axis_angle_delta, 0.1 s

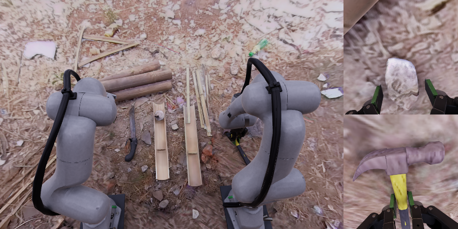R 340 -411 16, -33 -9 -94, 27 -96 0, 25. L 561 383 13, -1 0 -100, -35 -94 0, 78. Camera -157 2 1194, 52 -3 -85, -7 -100 -1

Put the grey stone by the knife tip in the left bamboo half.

right gripper: 0.0
left position: 0.2 0.0 -0.2; rotation: -0.32 -0.95 -0.04 0.1; gripper: 3.8
